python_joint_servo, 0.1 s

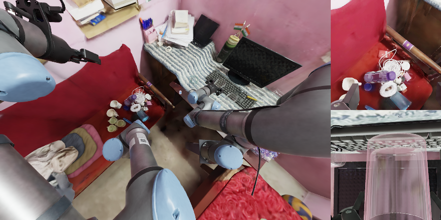R joints -48 -105 -142 -42 17 -71, 504 -373 116, 56 -78 -28, 81 59 -1, 73. L joints -45 -53 -110 -84 71 40, 371 366 442, 50 3 -86, 1 -100 -3, 87. Camera 69 13 754, 30 4 -95, 6 -100 -2
right.servo_j([-0.840, -1.836, -2.484, -0.735, 0.305, -1.236])
right.gripper.move(0.073)
left.servo_j([-0.785, -0.923, -1.913, -1.469, 1.235, 0.702])
left.gripper.move(0.087)

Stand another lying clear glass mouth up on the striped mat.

right.servo_j([-0.834, -1.838, -2.491, -0.716, 0.302, -1.240])
right.gripper.move(0.033)
